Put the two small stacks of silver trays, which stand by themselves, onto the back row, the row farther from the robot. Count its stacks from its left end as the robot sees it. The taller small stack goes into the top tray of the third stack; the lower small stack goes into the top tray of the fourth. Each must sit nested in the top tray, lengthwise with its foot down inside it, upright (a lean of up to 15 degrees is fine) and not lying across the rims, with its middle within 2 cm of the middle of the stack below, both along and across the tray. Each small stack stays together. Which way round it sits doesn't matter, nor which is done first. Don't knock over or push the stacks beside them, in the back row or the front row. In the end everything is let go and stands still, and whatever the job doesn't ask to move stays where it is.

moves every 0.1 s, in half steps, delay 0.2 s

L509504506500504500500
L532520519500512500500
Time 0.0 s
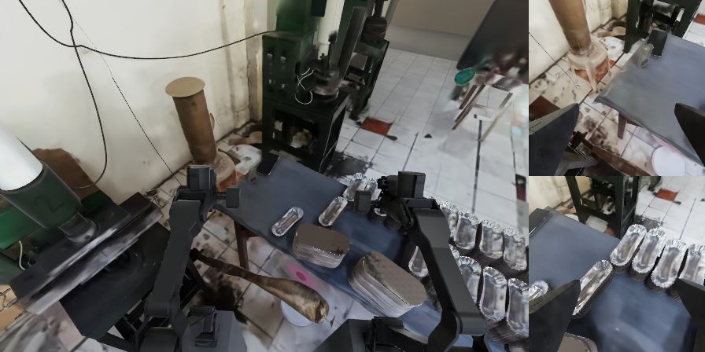C546 R592646370505560580600501493086 L460649378504560580600499495087

L565540534502524499500
L598558543502536499500
L624570540505544497500
L642582528505548497500
L651588510505550497500
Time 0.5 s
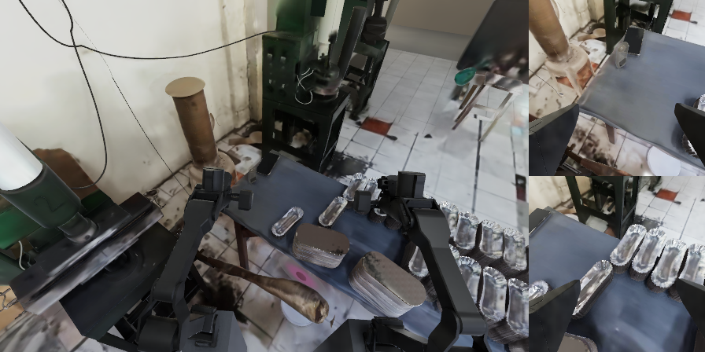C546 R592646370505560580600501493086 L479660385523558578596498473087

L645588492505550497500
L635580476505546497500
L615568467505540497500
L584554465504530499500
L548532476502518499500
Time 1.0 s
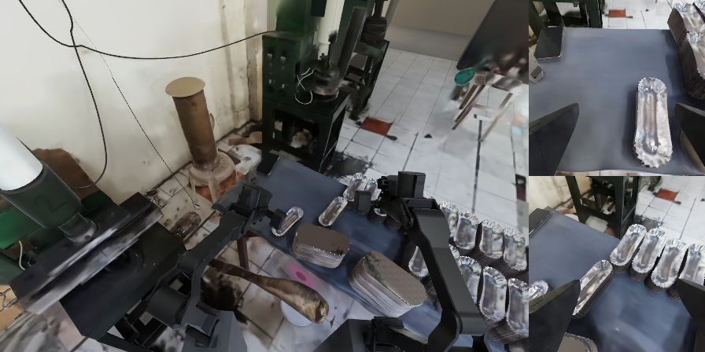C546 R592646370505560580600501493086 L515681382554554564577498437087

L519512491501508498500
hold
hold
hold
hold
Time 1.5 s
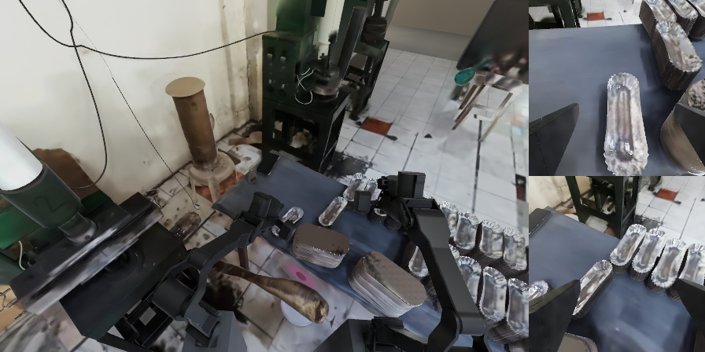C546 R592646370505560580600501493086 L521684378560553560572497430087

L501514498500500500495
L499524498500500500495
L497532497
L499528498
L499530496
L499530496
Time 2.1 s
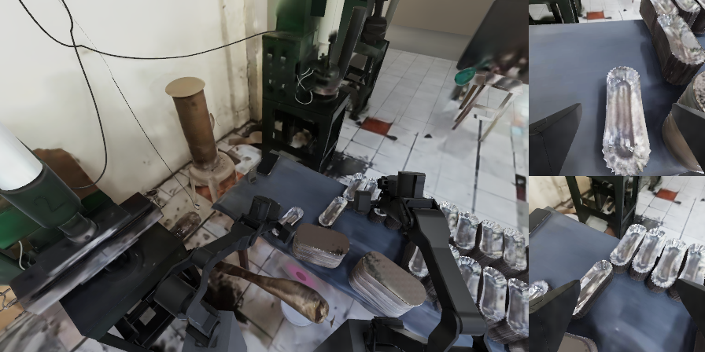C546 R592646370505560580600501493086 L521690378560553560572497430081

L499524498
L499524498502500499495
L500526500502500499495
L500530500
L500528500
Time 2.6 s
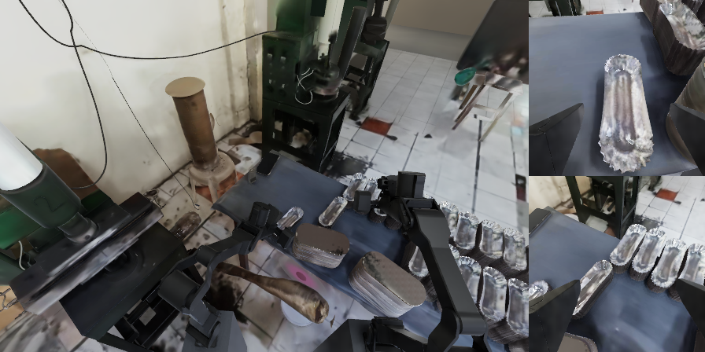C546 R592646370505560580600501493086 L521696377561552560571498430073

L498528499
L501526502
L505528503
L505528505
L503524505
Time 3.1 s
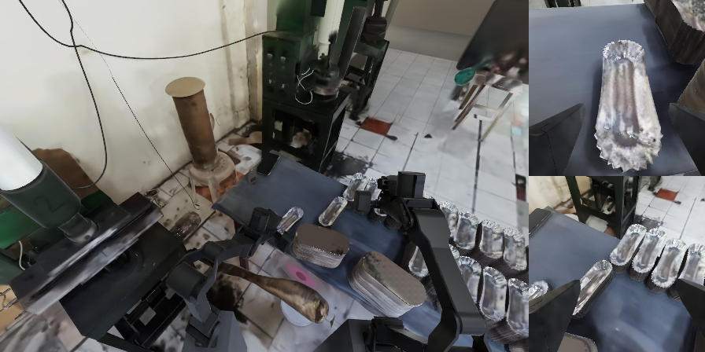C546 R592646370505560580600501493086 L521704377561552560571498430076

L501516502
L501508502
L499504502500500500495
L500502500500500500495
L500498500500500500490
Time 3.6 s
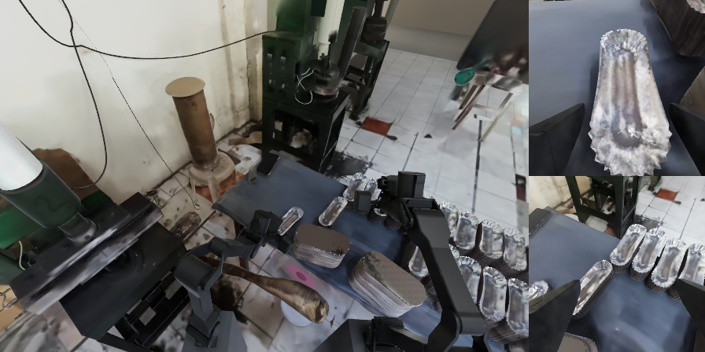C546 R592646370505560580600501493086 L522707377561552560571498430072

L498502499500500500490
L500500500500500500490
L500498500500498500490
L502498501500500500495
L500500500500500500490
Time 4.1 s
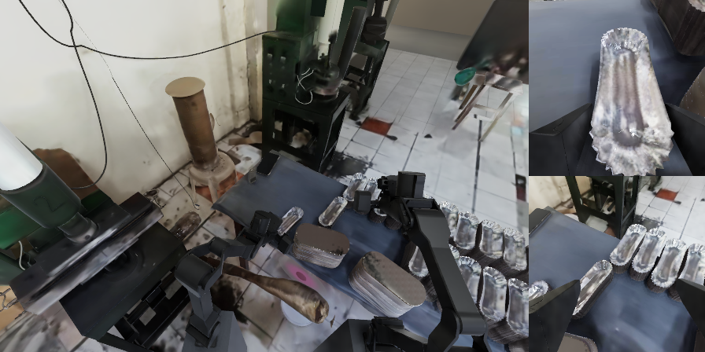C546 R592646370505560580600501493086 L522707377560552560571498430061

L498500501500500500495
L501500498500500500495
L500478500500500500495
L499456502500500500505
L499436502
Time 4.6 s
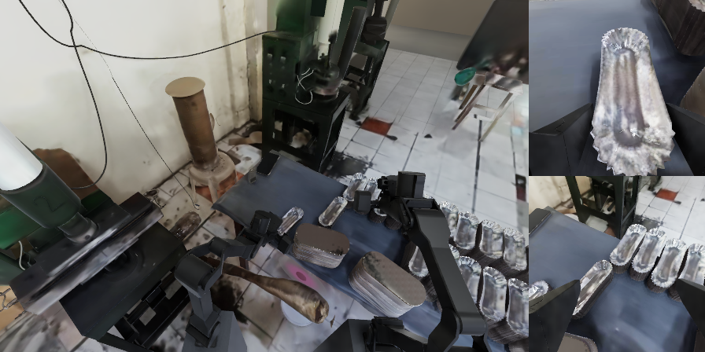C546 R592646370505560580600501493086 L522706377560552560571498430061

L500428500
L501418498
L500410500
L500442500
L500480500
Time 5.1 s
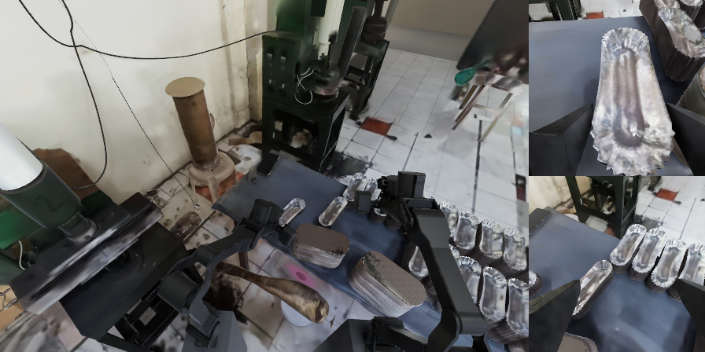C546 R592646370505560580600501493086 L522688378560552560571498430061

hold
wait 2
L503500511500496500500
L511504536498486501500
L522504566498472501500
L527508590498460499500
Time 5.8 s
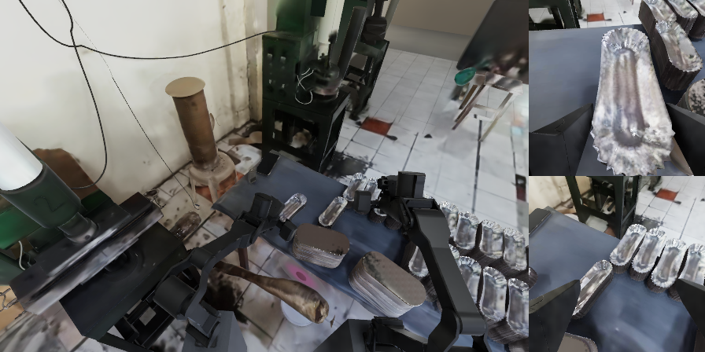C546 R592646370505560580600501493086 L523685381558553562573498432061

L533516600498454499500
L536520597501454498500
L535522584502458499500
L530524564502466499500
L519514538503478497500
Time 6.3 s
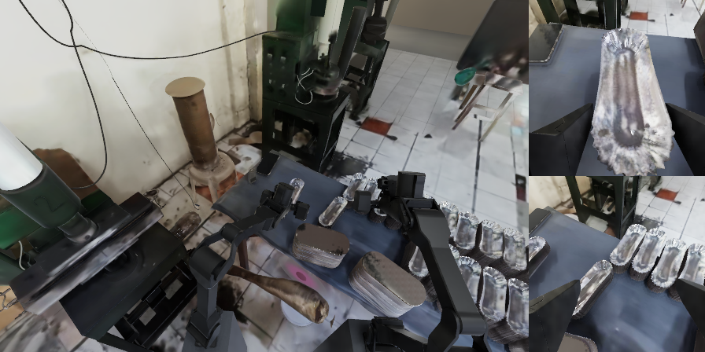C546 R592646370505560580600501493086 L530691404532553578593499463061

L507506514502490499500
hold
hold
hold
hold
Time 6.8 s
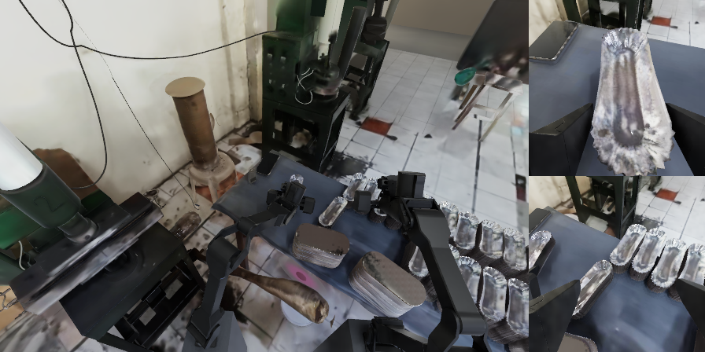C546 R592646370505560580600501493086 L532693409524552582596499473061

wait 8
L500512500
L502524501
L500528500
L500530500
L500530500
L500526500
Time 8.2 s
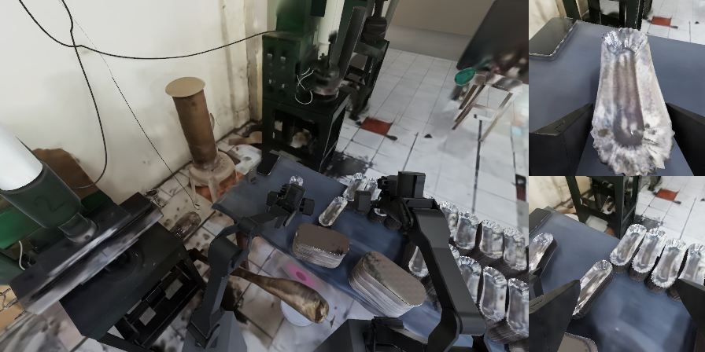C546 R592646370505560580600501493086 L532697409524552582596498473061

L500526500
L499528502
L500530500
L500526500
L502518501
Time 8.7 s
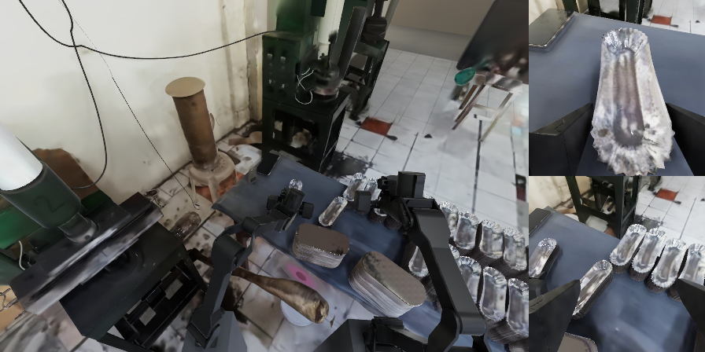C546 R592646370505560580600501493086 L532704409524552582596499473061

L498516499
L501514498
L500510500
L500506500498502499516
L500502500498502499516
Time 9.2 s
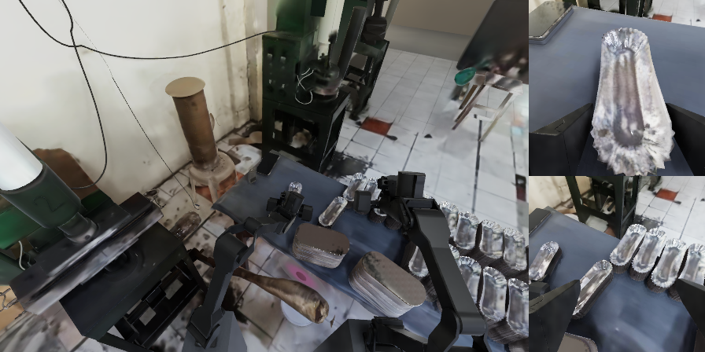C546 R592646370505560580600501493086 L532707409524552582596499473063

L500504500500502500511
hold
hold
hold
hold
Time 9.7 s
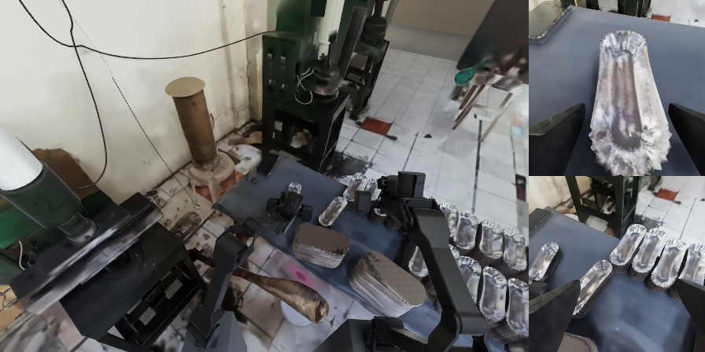C546 R592646370505560580600501493086 L532707409525552582596498472075

L500466500
L496432499
L474418489500496500500
L449424480498492499500
L425434471498488501500
L410436465498488501500
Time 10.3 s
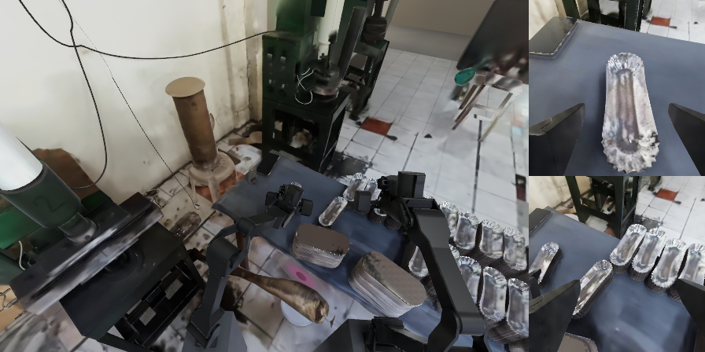C546 R592646370505560580600501493086 L527693408523552582596498474075

L405436462498486501500
L405434462498486499500
L407434462498488499505
L405436462498488499505
L405434462498488501505
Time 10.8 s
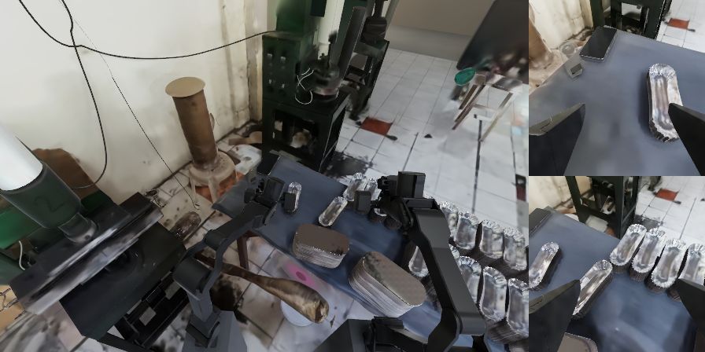C546 R592646370505560580600501493086 L501674398512554584599498487079

L407434460498488501500
L407434462498486501500
L405434462498486499500
L405434462498488499500
L405434462498488499500
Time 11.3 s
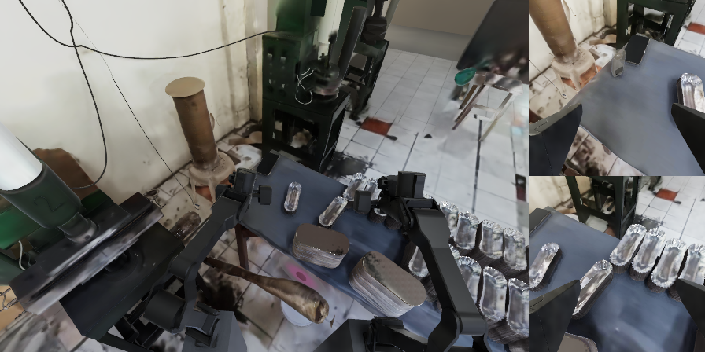C546 R592646370505560580600501493086 L480658390503555583600498498081

L407434462498488501500
L407434462499486502500
L407434460500486500506
L407436462498488499506
L444460477498494499500
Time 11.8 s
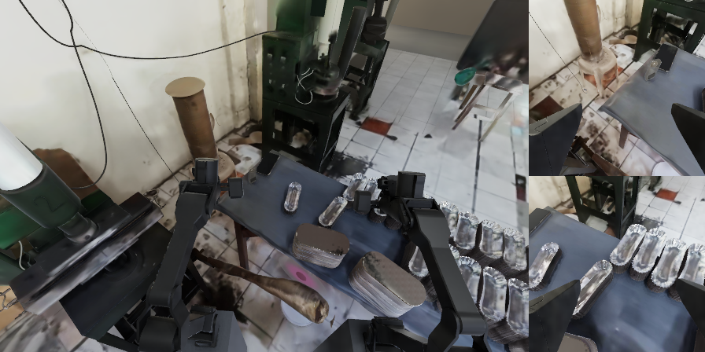C546 R592646370505560580600501493086 L455641381493556583600498509083

L484486491
hold
hold
hold
R499500504
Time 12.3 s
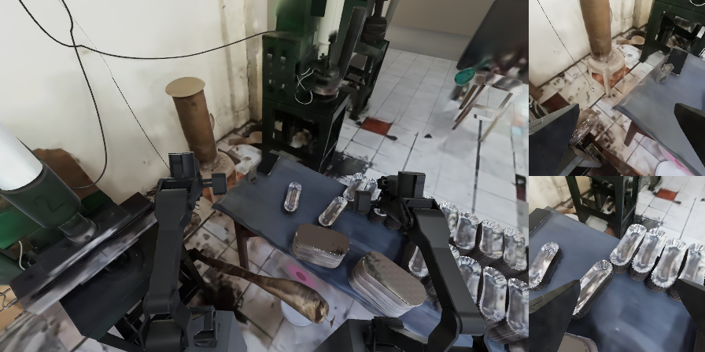C546 R592647370505560580600501493086 L448636378492557582599498511086

R491502516497502503500
R482504537495502505500
R471508554490504508500
R459514568487504509500
R446524577487506509500
R433536586485506508500
R420546590484508506500
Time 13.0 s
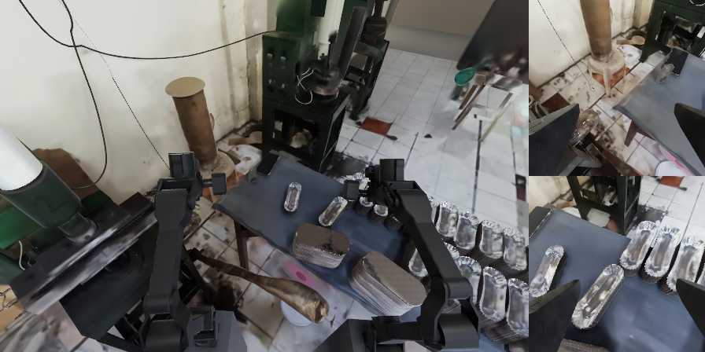C546 R582652387504568573599506488086 L448636378492557582599498511086

R408556587484508504500
R397566582486508505500
R391580572487508503500
R390584562489508501500
R392586547490508499500
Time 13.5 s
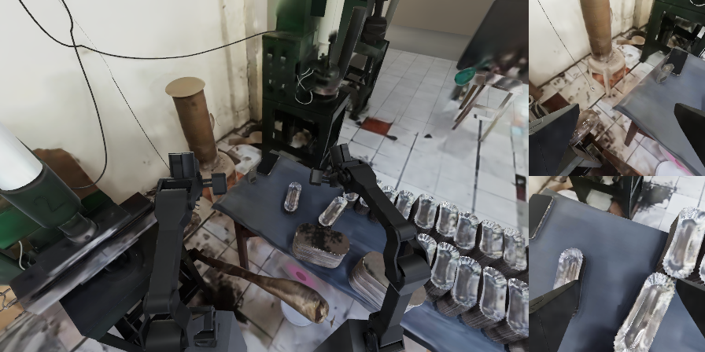C546 R557670407507577563598507481086 L448636378492557582599498511086

R399584535492508498500
R411578524493506496500
R426566513494504498500
R446550508496504499500
R468530504
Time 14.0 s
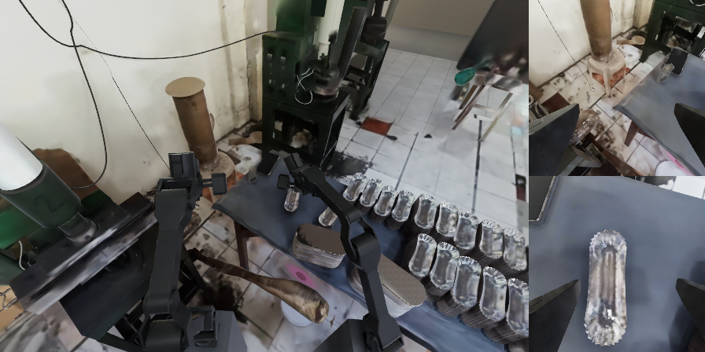C546 R536689413512581557597502476086 L448636378492557582599498511086

R487510503
hold
hold
hold
hold
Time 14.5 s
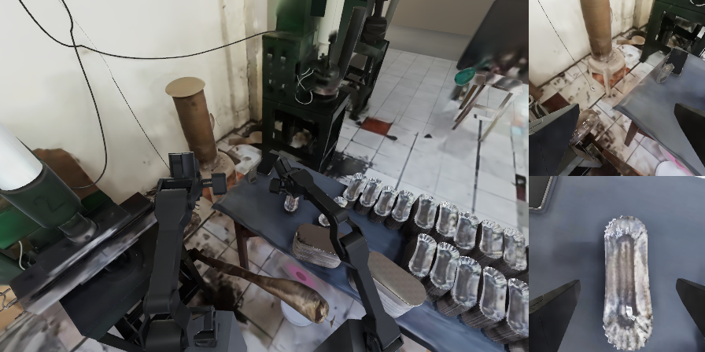C546 R532692414513582556597502475086 L448636378492557582599498511086

R503510505501500498495
R502522509499500498495
R503528513499502498494
R505524514
R503524511
R503526511501500498500
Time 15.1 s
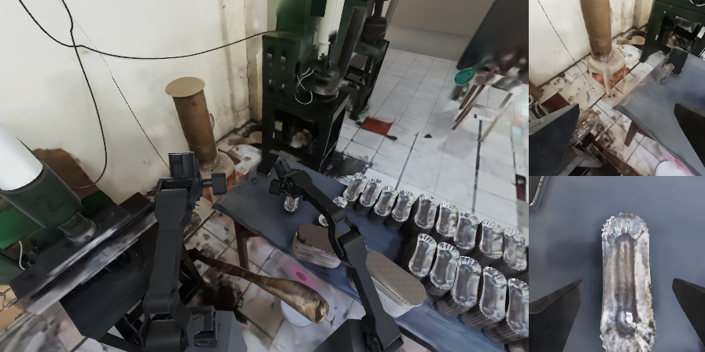C546 R533697415515582556597500474073 L448636378492557582599498511086

R501528511
R500520506
R501518504
R502522507
R502522507
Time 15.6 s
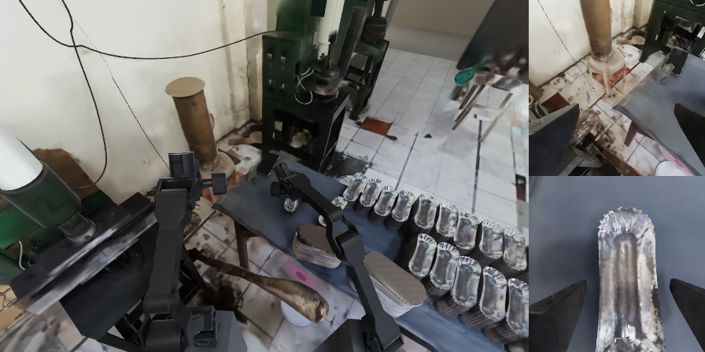C546 R533703417515582556597500474075 L448636378492557582599498511086

R501512502
R500508500
R498504499500500500495
R498500499500500500495
R499500502500500500490
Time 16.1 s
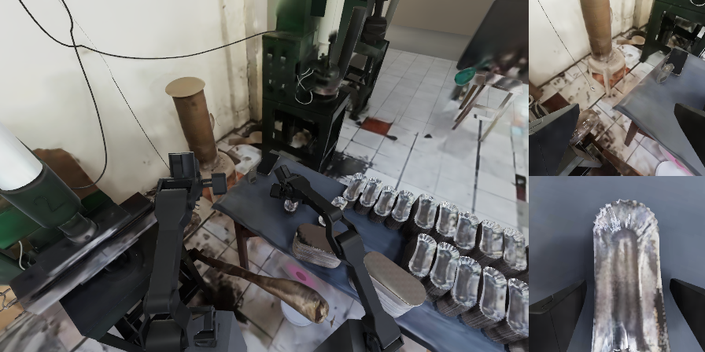C546 R534706418515582556596500474069 L448636378492557582599498511086

R499500502500500500490
R500500500500500500490
R500500500500500500490
R501500498500500500495
R500500500500500500495
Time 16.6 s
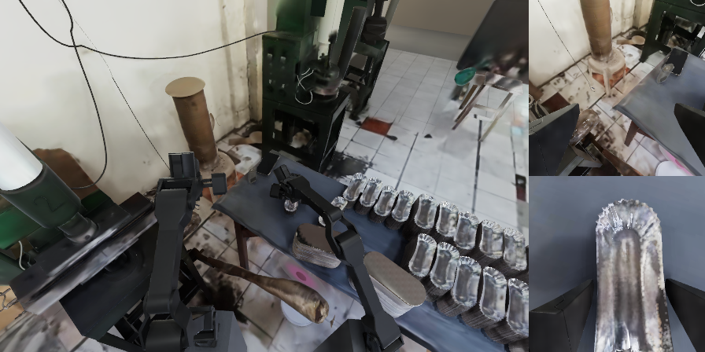C546 R534706418515582556596500474062 L448636378492557582599498511086

R500482500502500501495
R499462502506500502505
R499444502510500503500
R499436502511500505500
R498426501512498508500
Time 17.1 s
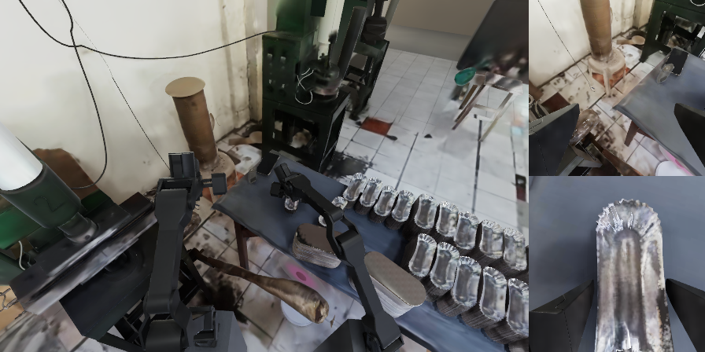C546 R534699418515580559596502474061 L448636378492557582599498511086

R498420499514498510500
R500450500509500506500
R500482500
hold
hold
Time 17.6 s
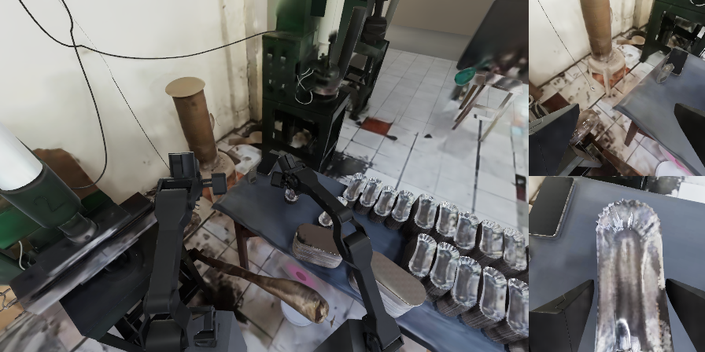C546 R533687419510576564596508475061 L448636378492557582599498511086

hold
hold
R526494503500504500500
R588482505498510499500
R672466501497520497500
R735460481495528497500
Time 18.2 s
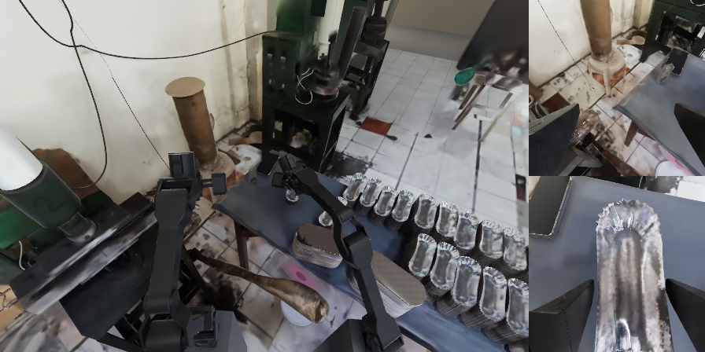C546 R540686419512577563596508472061 L448636378492557582599498511086

R762460451493532496500
R753466421493532496500
R718474406495530497500
R664482407494524498500
R594492436496514499500
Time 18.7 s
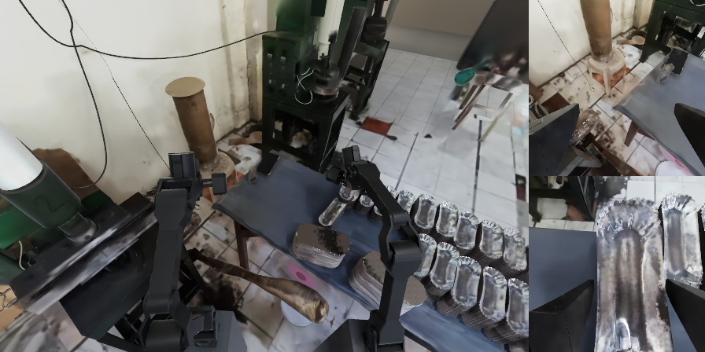C546 R601676406531579554585503447061 L448636378492557582599498511086

R534496472
R504502493
hold
hold
hold
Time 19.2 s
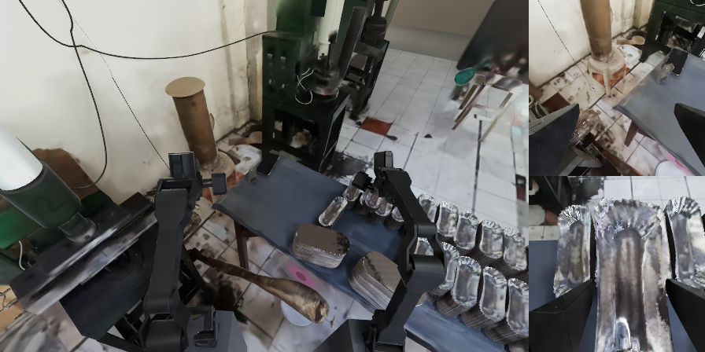C546 R613675398534579550581502442061 L448636378492557582599498511086

hold
R517504505499500498500
R567510512492500490500
R622520516487498480500
R655528511484498475500
R649528501483498477500
R604520497488498484500
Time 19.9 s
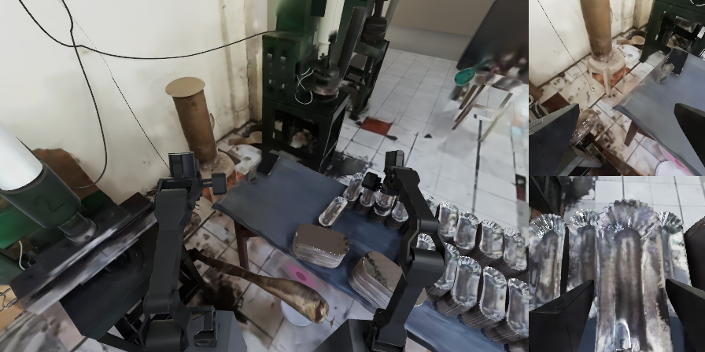C546 R633678401542579545582489443061 L448636378492557582599498511086

R542508499494498492500
R506502502
hold
hold
hold
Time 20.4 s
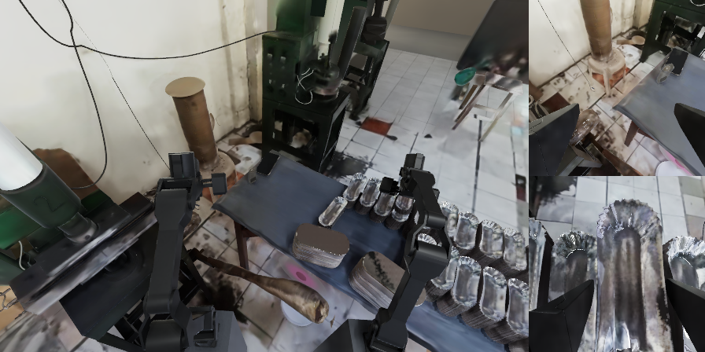C546 R645681401546578542582481446061 L448636378492557582599498511086

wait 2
R502510499
R502518499
R501524498501502502500
R502522499
R501516498
R501514498
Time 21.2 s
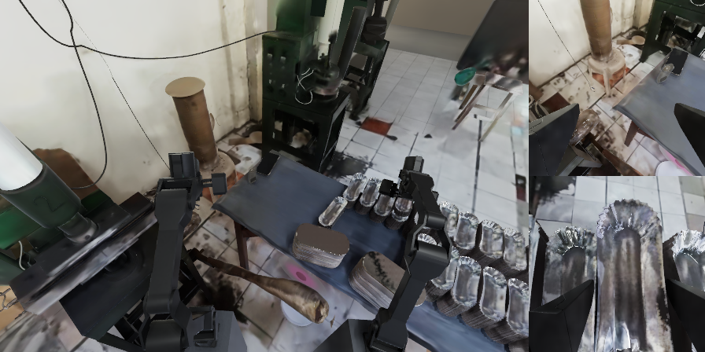C546 R646686400546579541581482444061 L448636378492557582599498511086

R500510500
R500508500
R500502500500500500514
R501502498500500500506
hold
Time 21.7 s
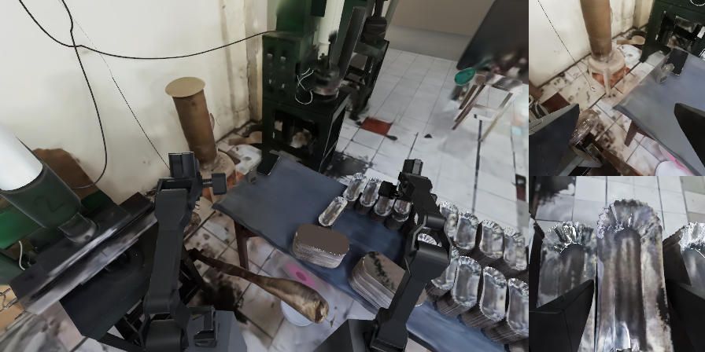C546 R646687400546578541581482444065 L448636378492557582599498511086

R501502498500500500493
R500502500498500499506
hold
hold
hold
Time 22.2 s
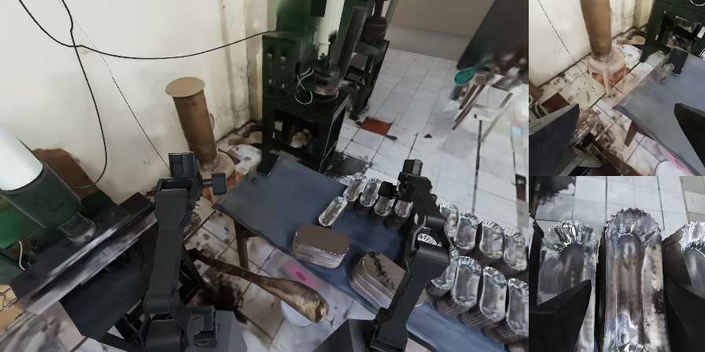C546 R646687400546578541581482444066 L448636378492557582599498511086

hold
R489472495
R478444490
R460426487500498506505
R445428487501498513505
R427434487499498520512
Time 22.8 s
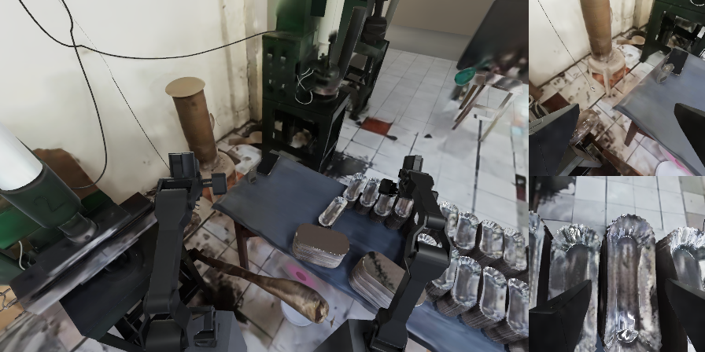C546 R642679398546579541581482445067 L448636378492557582599498511086

R419436486500496525509
R415434485499496527513
R412434487499496527507
R449460490498498516505
R484488498
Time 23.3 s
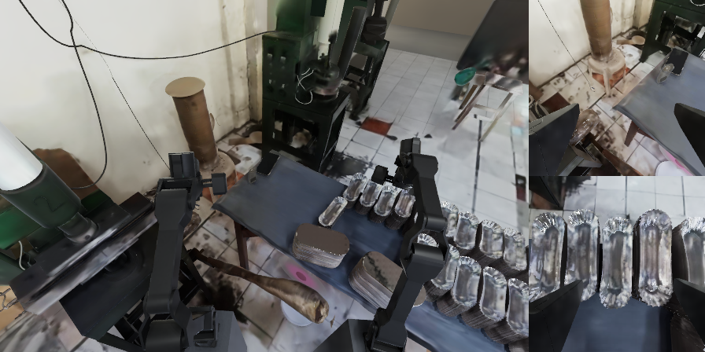C546 R623662395528587541585498447086 L448636378492557582599498511086

R502504501
hold
hold
hold
hold
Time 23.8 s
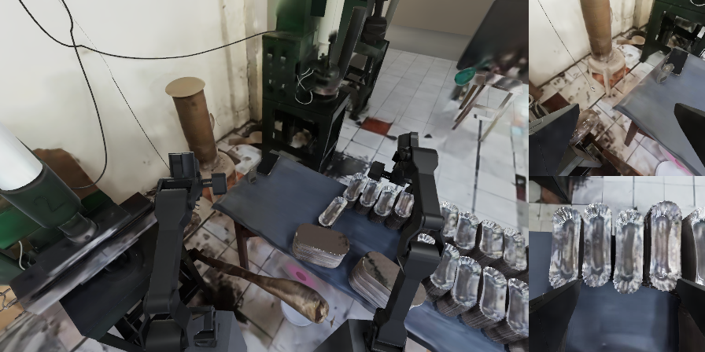C546 R621661395525588540585500447086 L448636378492557582599498511086

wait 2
R491504502
R469514506499504502500
R437526510499508504500
R410540513497510505500
R390550508497510503500
R378554498498512501500
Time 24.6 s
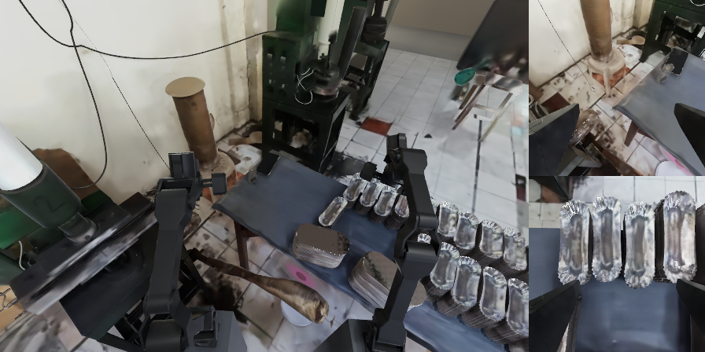C546 R610665396526589538583500444086 L448636378492557582599498511086

R374558491499512502500
R379554482500512500500
R389548474502510499500
R408540471502510499500
R430532477504508499500
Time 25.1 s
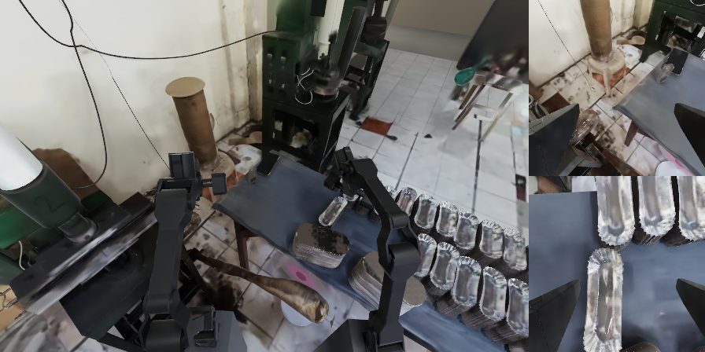C546 R580679393530589535577499436086 L448636378492557582599498511086

R460518485
R485508494
hold
hold
hold
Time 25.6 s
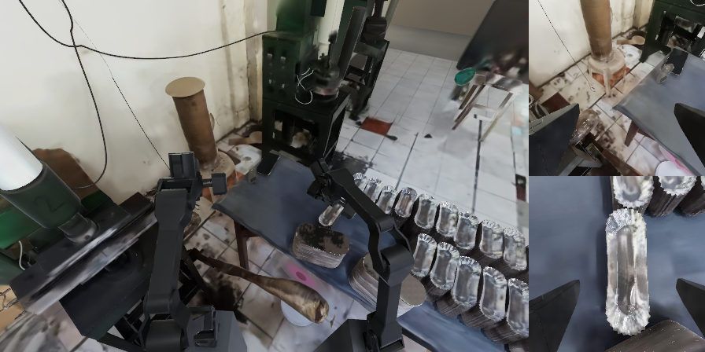C546 R570683389532588536575500434086 L448636378492557582599498511086

hold
R504512501500500500495
R505522503500500500495
R507530504
R505528505
R507530506
R505524503
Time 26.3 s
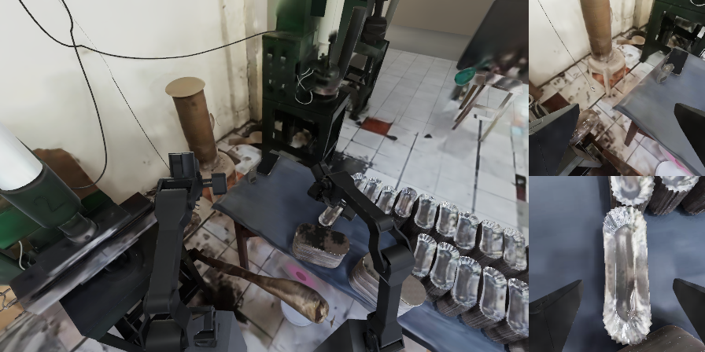C546 R571687390532587536574500433080 L448636378492557582599498511086

R507522504498498499496
R507526504
R505532505
R505530505
R505528505
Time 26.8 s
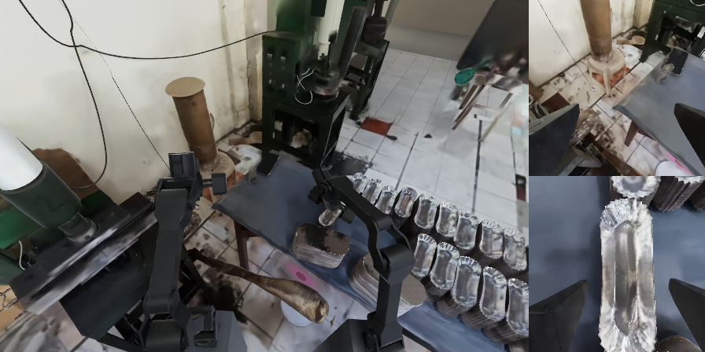C546 R573695391532588536575499434075 L448636378492557582599498511086

R507528506
R507528506
R505520503
R502514501
R498506499500500500495
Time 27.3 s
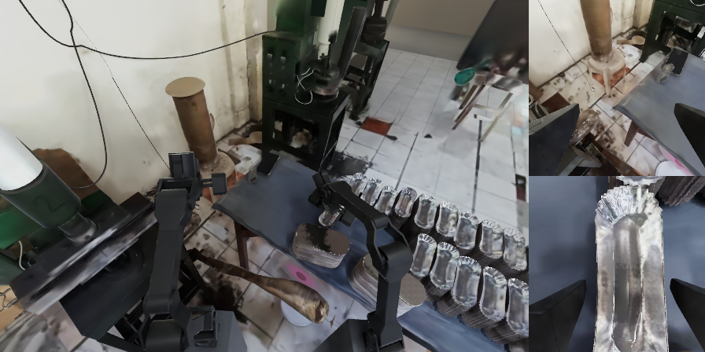C546 R574700392532588536575499434075 L448636378492557582599498511086

R498502499500500500495
R500502500499500502490
R502500501500500500490
R500500500500500500490
R500500500500500500490
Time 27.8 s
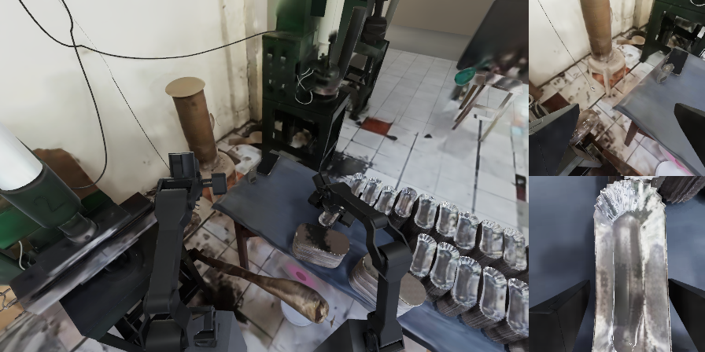C546 R574701392532588536575500434058 L448636378492557582599498511086

R502500501500500500495
R500500500500500500490
R500500500500500500490
R500500500500500500495
R500500500500500500490
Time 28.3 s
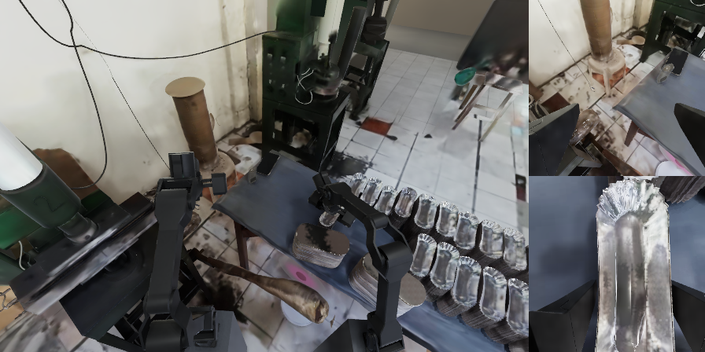C546 R574701392532588536575500434056 L448636378492557582599498511086

R500500500500500500495
R500500500500500500495
R495482495500500500495
R492462492500500500505
R490446491
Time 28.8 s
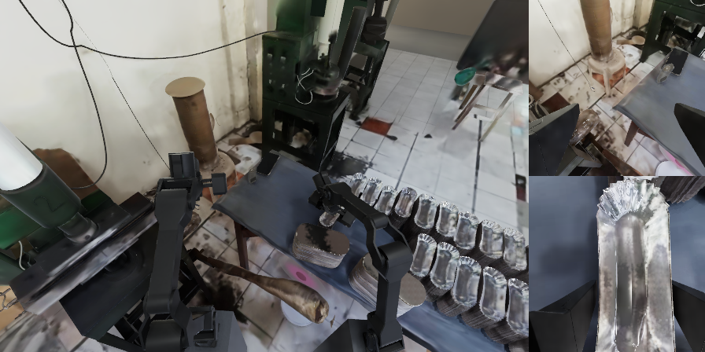C546 R574700392532588535575499434056 L448636378492557582599498511086

R492440492
R495430495
R497420497
R499416498
R501416498
